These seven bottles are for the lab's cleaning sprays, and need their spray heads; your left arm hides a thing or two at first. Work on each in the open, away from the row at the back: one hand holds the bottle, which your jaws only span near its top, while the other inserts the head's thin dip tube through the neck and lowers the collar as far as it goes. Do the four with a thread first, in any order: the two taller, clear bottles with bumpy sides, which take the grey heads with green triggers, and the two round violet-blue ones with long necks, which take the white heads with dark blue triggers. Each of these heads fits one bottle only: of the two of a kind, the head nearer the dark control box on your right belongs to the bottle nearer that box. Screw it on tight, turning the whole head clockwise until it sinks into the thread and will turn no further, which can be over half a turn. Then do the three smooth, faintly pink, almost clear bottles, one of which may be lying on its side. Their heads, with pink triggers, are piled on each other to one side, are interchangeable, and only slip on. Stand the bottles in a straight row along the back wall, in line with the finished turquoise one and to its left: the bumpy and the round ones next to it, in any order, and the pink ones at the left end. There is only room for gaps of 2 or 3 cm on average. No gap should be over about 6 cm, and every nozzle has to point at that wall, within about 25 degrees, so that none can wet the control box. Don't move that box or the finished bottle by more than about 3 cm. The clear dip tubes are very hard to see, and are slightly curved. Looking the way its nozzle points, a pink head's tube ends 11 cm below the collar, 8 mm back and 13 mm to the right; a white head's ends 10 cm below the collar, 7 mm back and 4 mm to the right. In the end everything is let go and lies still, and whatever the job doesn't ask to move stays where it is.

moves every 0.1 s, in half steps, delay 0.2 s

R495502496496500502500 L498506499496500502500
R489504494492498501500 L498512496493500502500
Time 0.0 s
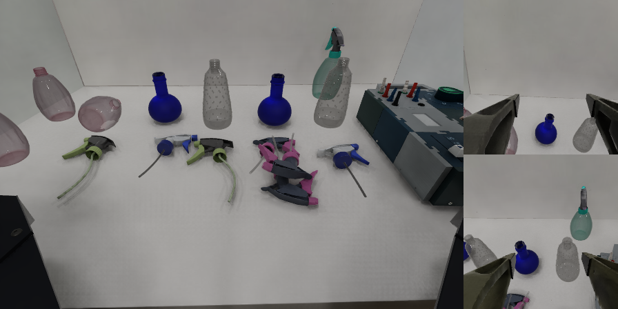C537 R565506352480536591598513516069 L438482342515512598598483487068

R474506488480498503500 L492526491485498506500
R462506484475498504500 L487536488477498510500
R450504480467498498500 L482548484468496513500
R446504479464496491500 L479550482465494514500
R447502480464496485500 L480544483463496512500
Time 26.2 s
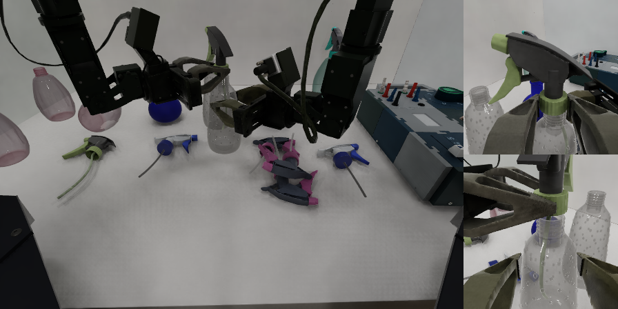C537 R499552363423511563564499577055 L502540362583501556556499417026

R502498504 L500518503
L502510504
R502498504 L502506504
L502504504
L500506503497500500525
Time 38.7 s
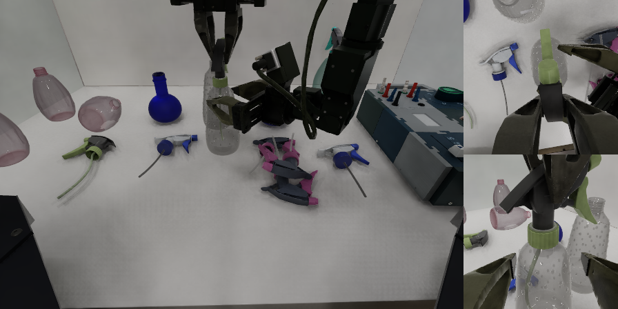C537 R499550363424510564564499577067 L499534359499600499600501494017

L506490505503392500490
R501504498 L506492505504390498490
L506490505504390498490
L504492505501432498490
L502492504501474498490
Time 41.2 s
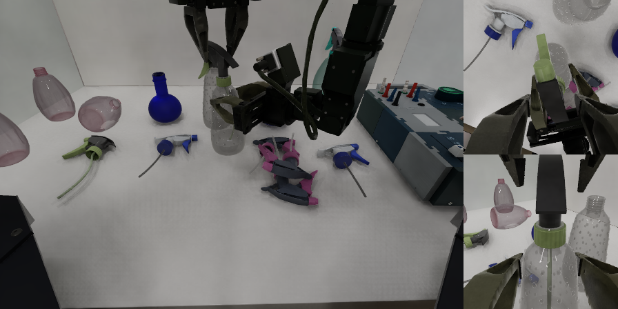C537 R499551363423510564564499577052 L500533360499600500583501555044

L502474497
L501462498
L500460500
L500464500
L503470500
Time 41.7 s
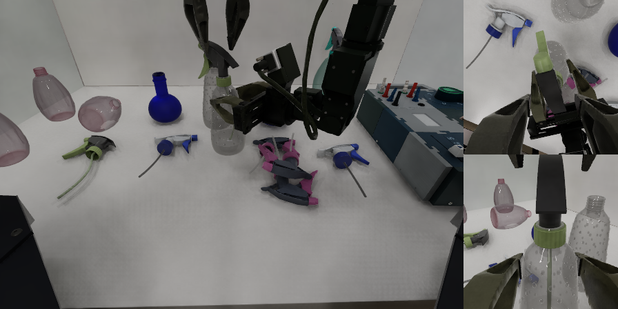C537 R499551363423510564564499577052 L501527360500600500584500555044

L501476498
L500480500
L503482500
L502480501
L500480500
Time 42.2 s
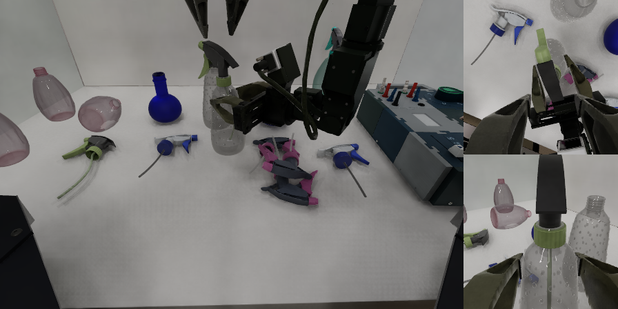C537 R499551363423510564564499577052 L501522360500600500584500555044

L499484502
L500492500
hold
hold
hold
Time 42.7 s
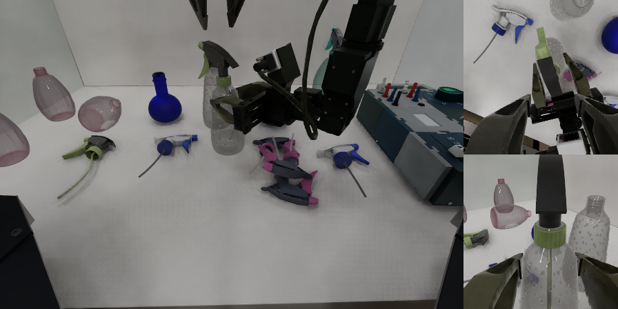C537 R499551363423510564564499577052 L501520360500600500584500555044

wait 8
R505492504 L500494500
R507486508 L499484502501500498500
R522468521500504500490 L494478505506502492500
R536448532502510501490 L486476509511502488500
R548430536502514504490 L478488513514502485500
R549424532502514504490 L474504511515504484500
R550424530501514506490 L473510512516504485500
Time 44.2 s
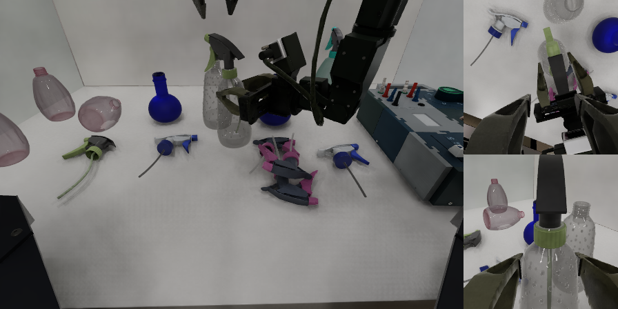C537 R505545368427512567567498574052 L500515361506600506584492553044

R532446517501508506490 L481510508510502490500
R532448517502510504490 L481514506512502491500
R538440519500512503490 L478520506516502489500
R548428526502514504490 L474520511518502486500
R539446522502512504490 L478518509513502490500
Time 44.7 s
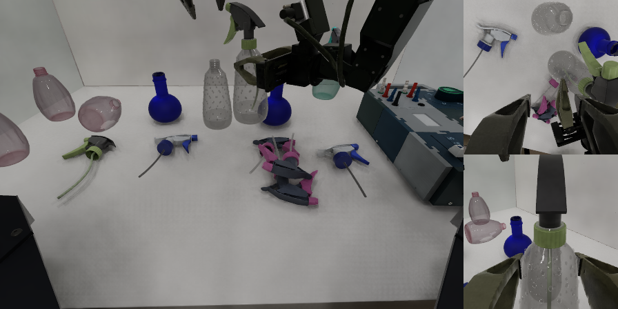C537 R514533373433511574574498567052 L495516364518596520584475548044

R537448520500512503490 L478522509513502492512
R540440523499512504490 L480526507517502490512
R550430527501516506490 L474528511520502490506
R539448522502512504490 L480524507513502492500
R536446519502510504490 L480528507515502494500
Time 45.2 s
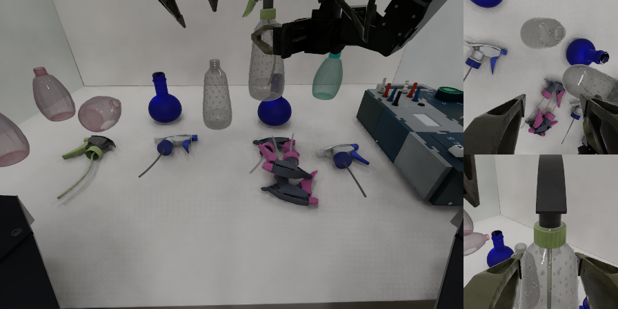C537 R524522379441511580580498559052 L491518367526591533582461542055

R540442523502512504490 L478534506519504494500
R550430530502516504490 L476536509523504492500
R535442526504512505490 L481530506515502496500
R535450536505514504490 L476536509518500496500
R543452550505516504490 L472544511527502498500
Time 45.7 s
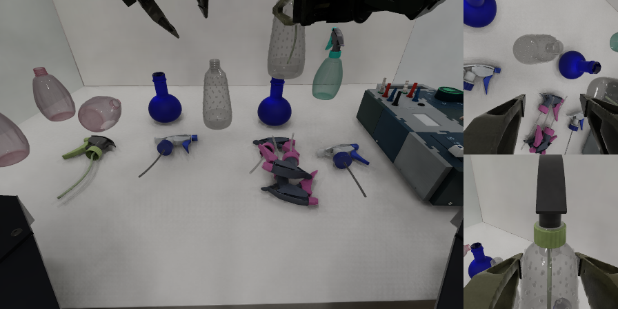C537 R533514382448512585585499552052 L488521369531584544580452535055

R538458546506514505490 L474538511524502498500
R533482552505516506490 L474538508523502500500
R527508560505516506490 L470542510526502502500
R522518561505516504490 L470542510523502502500
R523528562505516504490 L471542508522502507500
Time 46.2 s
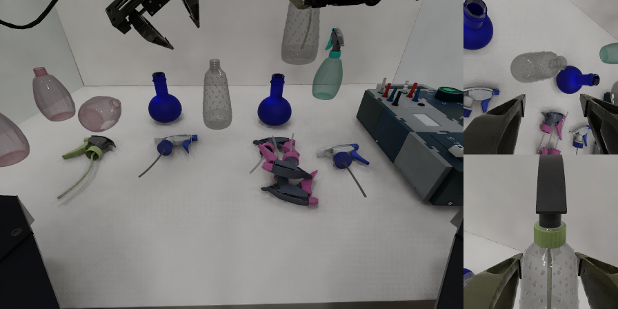C537 R540513392458511590591499542052 L483527372535571562579443521055

R521532566506516505490 L471548508521500508500
R521540568505518504490 L470550507521498508500
R514526551505512504490 L473544502512496507500
R514524551506512505490 L476542502512496507500
R517530558506514505490 L473548502516498512500
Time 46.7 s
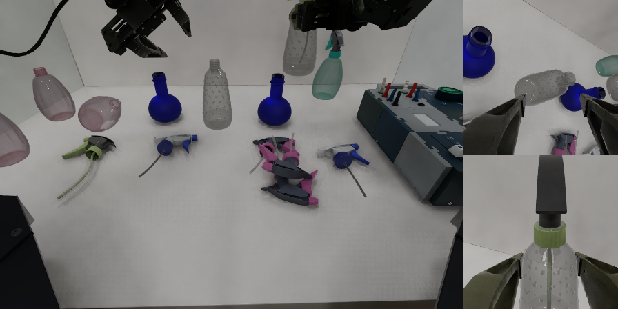C537 R545523403468511594595499532052 L479531375533560573581443510055

R521538566505516504490 L471550506519500514500
R516522549505512504490 L477542500513500512500
R514524551508512503490 L478542499512500514500
R517530558508514503490 L474546498515500516500
R519538564508516503490 L473548500517500518500
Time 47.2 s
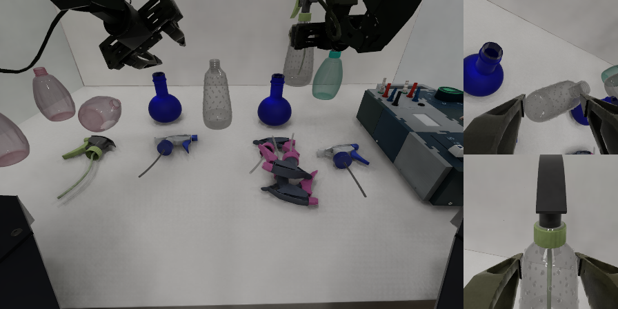C537 R548533414477510597597500523052 L475536378529550582585448502055

R516520549506512502490 L478540496512500514500
R513518552505510504490 L475542496515498516500
R514520561506512505490 L471548498519498522500
R514520555506510502490 L475544496516500519500
R513508552506508502490 L474546498518500523500
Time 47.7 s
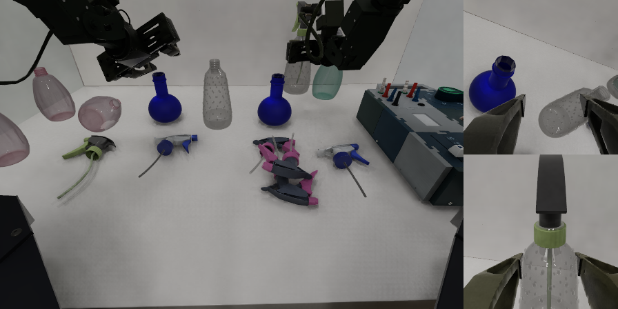C537 R551542423485510598599501515052 L470540381524540589590456496055

R508498556506504502490 L470548500524498528500
R506494555506502502490 L466552499527498530500
R506490552506502502490 L466552499529496532500
R502484537506500502490 L475538496518498523500
R501486526506500502490 L480532497516498522500
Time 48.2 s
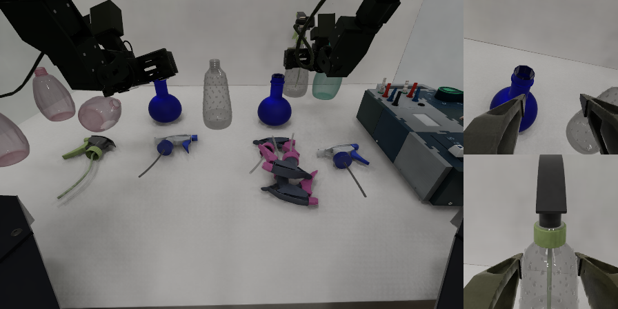C537 R554547434489510599599500512052 L465548383516523596596476490055

R499486522506500502490 L480532497516498522500
R498486519506500502490 L480532497517496520500
R501488516506500502490 L480526497515496516500
R499488514506500502490 L481524496512496517500
R499488512508500503490 L481524496512496517500
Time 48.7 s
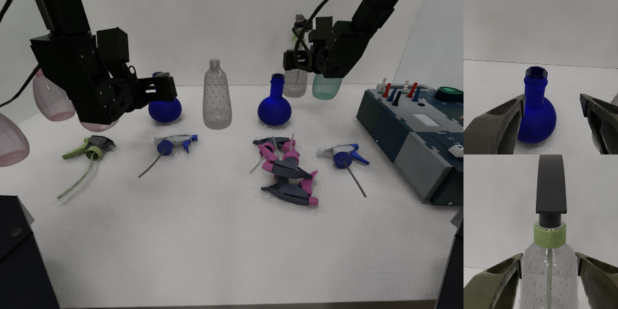C537 R554549436488510599599500512052 L462552385513512598599488488055

R499484512508500503490 L481522496508496513500
R500486510508500503490 L479522494506496512500
R498490509505500504490 L479520494504496511500
R501490508 L482516494504496508500
R498490509 L484514491501498506500
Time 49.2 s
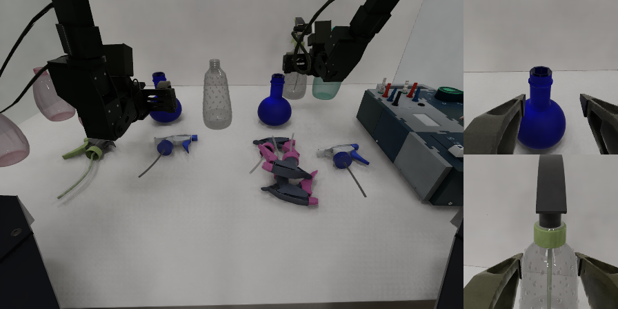C537 R554551436488509599599500512052 L461554386512505599599496488055

R498490509 L487514490
R498492506 L486514492496496505500
R498490506 L486514489496496505500
R502488507 L490510493
R499490504 L493508492
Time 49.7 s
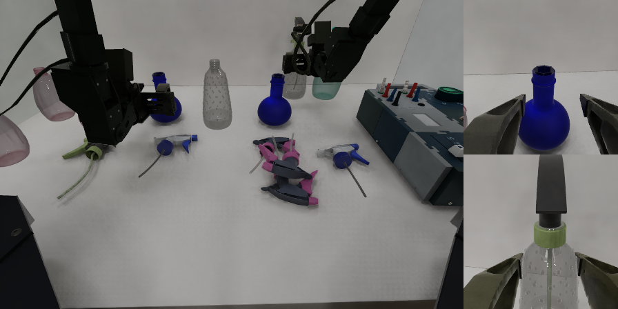C537 R554551436488509599599500512052 L460555386511503599599497490055

R499492504 L495504494
R499492504 L496504495
R500490503
R499494502
R499494502
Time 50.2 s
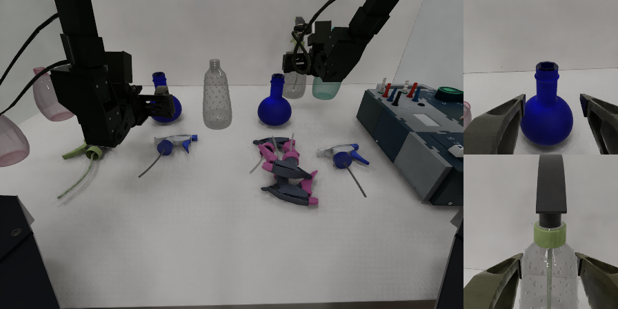C537 R554550437488508599599501512052 L459555385510504599600498490055

R502494501
R499494502
R500494500
R500496500
hold
R500498500503500500518
R502496501503500500518
R500498500500500500515
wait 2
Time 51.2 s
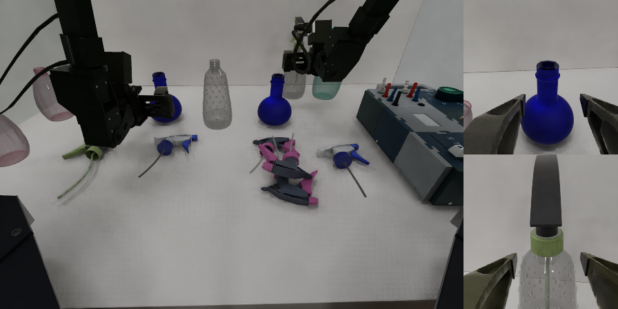C537 R554550437488507599599501512067 L459555385510504599600498490055

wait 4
R500498500
R500496500
R500492497
R501484496
R503480482
R504480471
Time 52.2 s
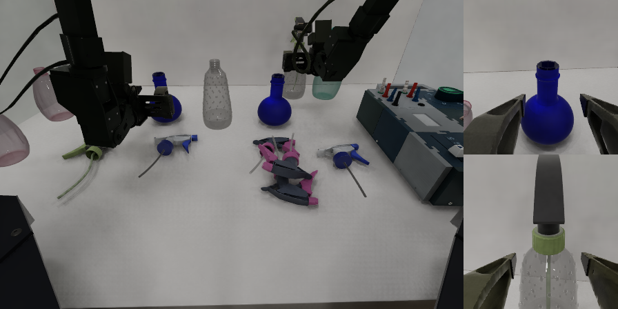C537 R554549437488507599599501512067 L459555385510504599600499490055

R504480451
R507480438
R499482424496498502500
R490486420492496504500
R470490423482492507500
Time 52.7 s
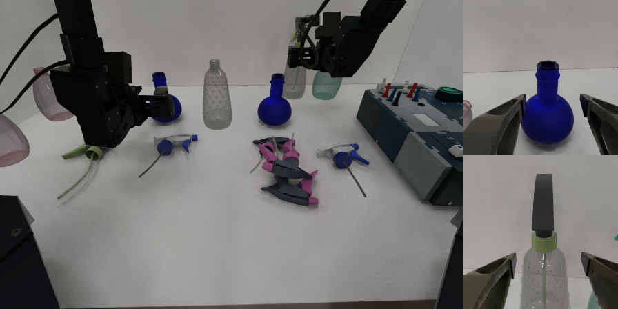C537 R556544427489508599599501511067 L459555385510504599600499490055

R456494425474490511500
R443500430465488514500
R435504434461486516500
R432508434459486514500
R430508433458486513500
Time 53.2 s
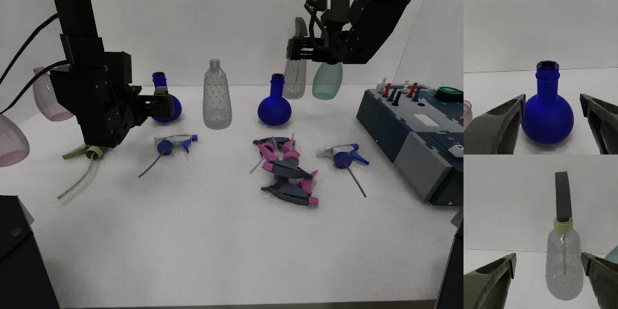C537 R548541413481524595598513516067 L459555385510504599600499490055

R452514451470490507500
R452512451471490506500
R446512445467490508500
R454512451474490505500
R450512447472490504500
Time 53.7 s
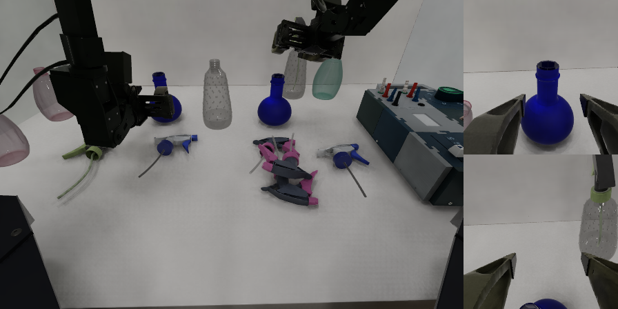C537 R535540402471545584594528518067 L459555385510504599600499490055

R446514442465490504500
R451512448470490503500
R446510449470490503500
R439502452469492502500
R446502459474492501500
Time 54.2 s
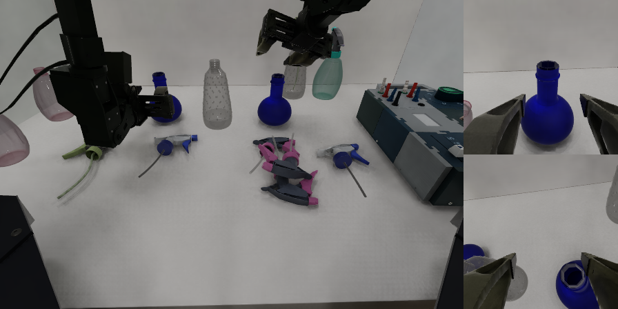C537 R526542391465562570592535515067 L459555385510504599600499490055

R440506457472492501480
R435510457467492498480
R446508465474492498489
R441518466472494497500
R435528467466496495500
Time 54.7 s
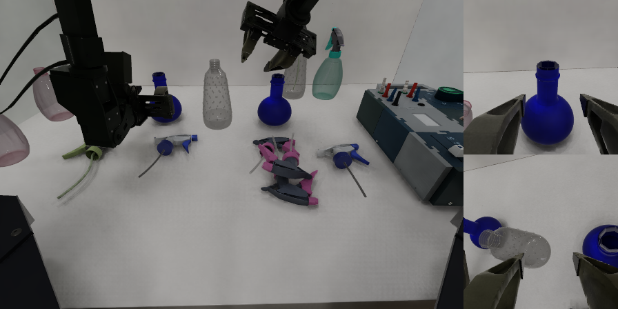C537 R515542383462574555592539511049 L459555385510504599600499490055

R448530473473496492500
R444536471471494488500
R438544469465496486500
R448538473474496488500
R444538468472496487500
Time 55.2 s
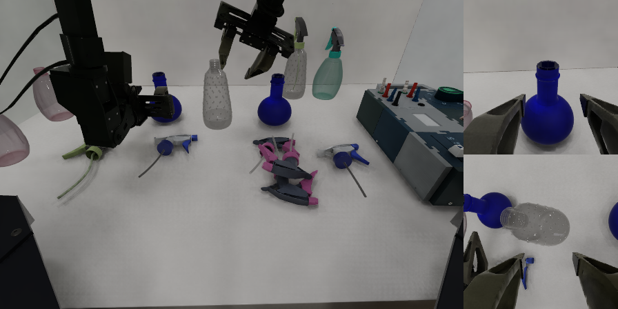C537 R503546376465587536593536502049 L459555385510504599600499490055

R438542466469498484500
R447536470474496485500
R442538467475496484500
R438540466473498480500
R443538470476498482500
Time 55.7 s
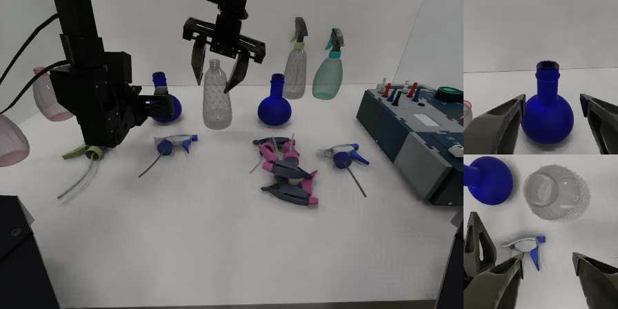C537 R492551371474595518596527495049 L459555385510504599600499490055

R439538464477498480500
R458530476485498486500
R476518485493498492500
R490512493
R497512498
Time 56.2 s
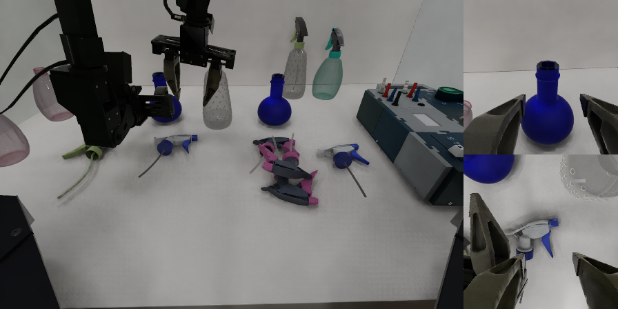C537 R483555366483598506598518493049 L459555385510504599600499490055

R497512498
R495512496
R495508496
R496504495
R498502496
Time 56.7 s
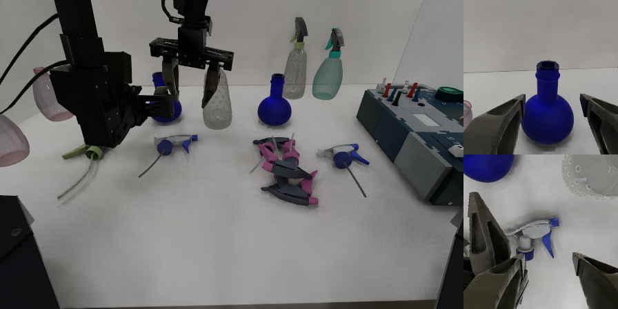C537 R483557366483598506598517493049 L459555385510504599600499490055

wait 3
R514498498
R531500498
R544494498 L501502508
R549484502 L501502516
R536484505 L498508533
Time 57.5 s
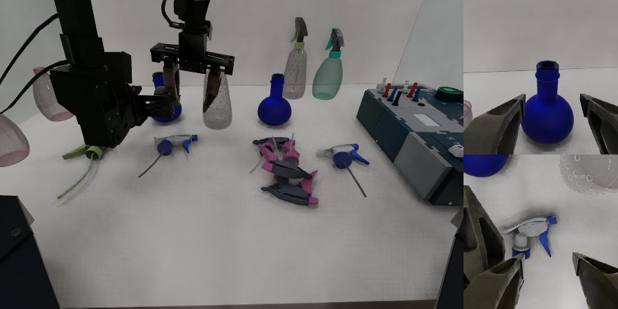C537 R485558364484599505599516494049 L459556385510505599599499490055

R520486503 L494512551
R509488502 L493516562
R507488500 L495518566
R506488502 L498516556
R506490502 L495514546
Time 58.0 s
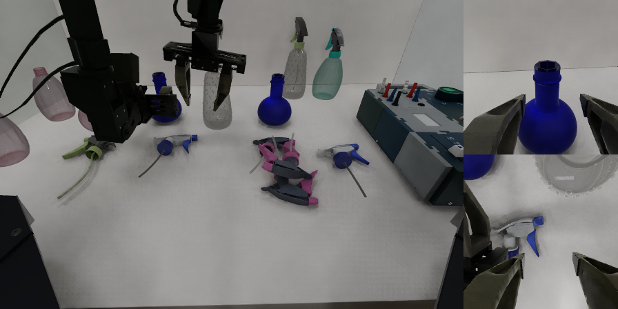C537 R489557365484599506598516493049 L460559395510505599599499490055

R504496501 L498510533
R504500501 L496504525
L495500516
L495496514
L494496511
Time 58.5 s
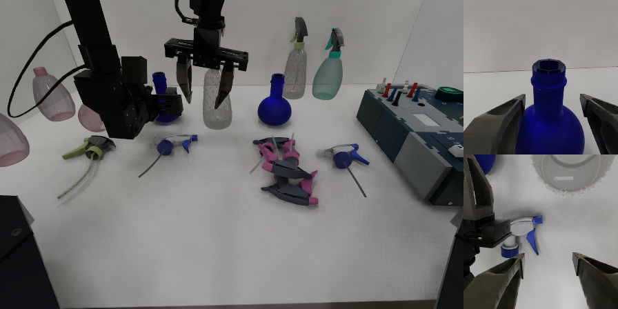C537 R490556365484598506598517493049 L461561399511506599599499489055

L494494511
L493496510
L494494511
L494498508500500500460
L496498505500500500460
L499498502500500500460
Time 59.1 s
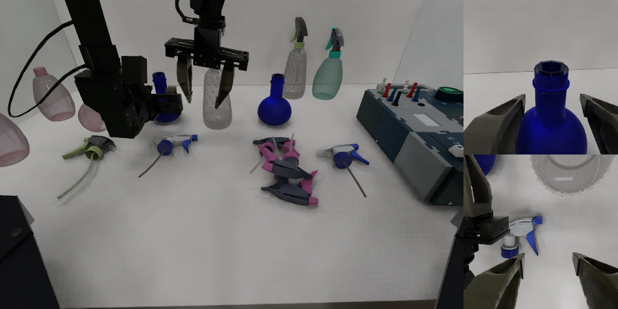C537 R490556365484598506598517493049 L460561400510505599599499490035

L502496501503500500472
L500498500503500500472
L500498500500500500473
L498494499
L497486500
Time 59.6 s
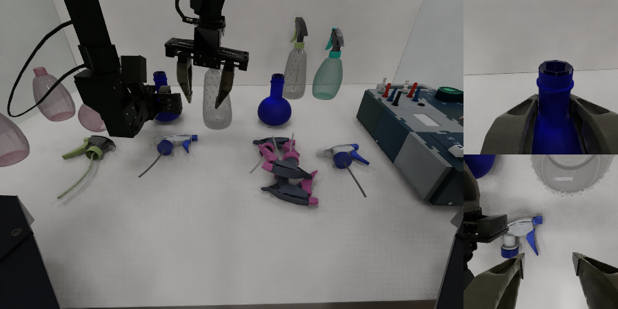C537 R490556365484598506598517493049 L460561400510505599599499490028

L494468501500504500490
L494454501503506500490
L489454502503516500490
L490460500501526498490
L484470501500534500490
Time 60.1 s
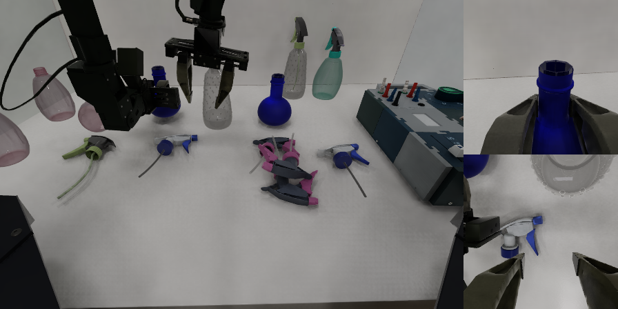C537 R490556365484598506598517493049 L460556401515505599599499485028

L484476501500540500490
R493502500 L488482499498544499490
R485504496497500498500 L491482498500546497490
R466514489493502492500 L493482500501546498490
R446522482490502490500 L492480501501546498490
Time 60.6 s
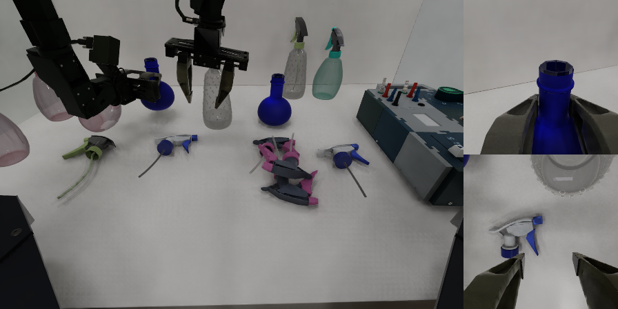C537 R489555365484599505598516492049 L456553401546506589589499454028

R435534477488500486500 L493480502501544498490
R434534475488500486500 L495482504503538500490
R443530480490502487500 L496484502503530500490
R462524487492502491500 L500490500502520501490
R470522490493500492500 L500494500500518500490
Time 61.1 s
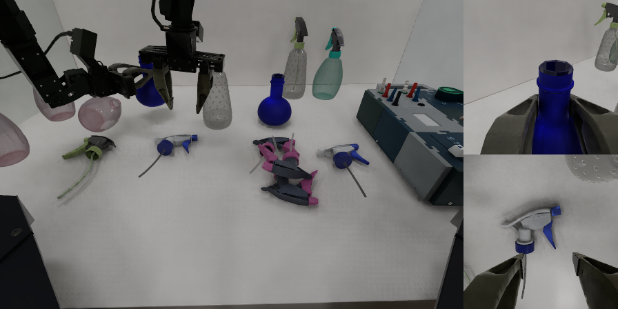C537 R478559361492600498599508490049 L454550401567505574574498433028

R472522491493502492500 L499496502500516500490
R470520490495502494500 L495496504500514500490
R471518488495500494500 L494498501498512499490
R476518489495500496500 L496496502498510499490
R482516491 L496498502500508497490
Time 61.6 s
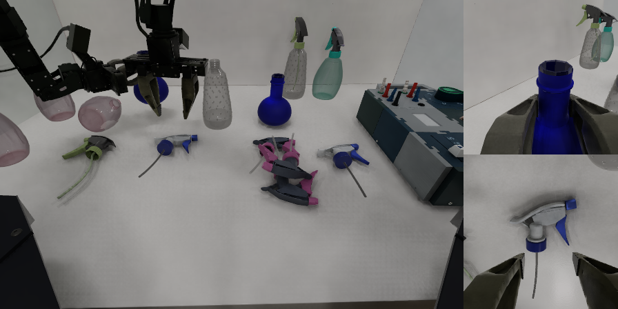C537 R473561360496600494599503489049 L453549401576505565565499424028

R482516491497502498500 L496498502501506498490
R480516490496502495500 L496498502498508499490
R480516490496500495500 L496498502498508499490
R484512491 L498498503
R489512492
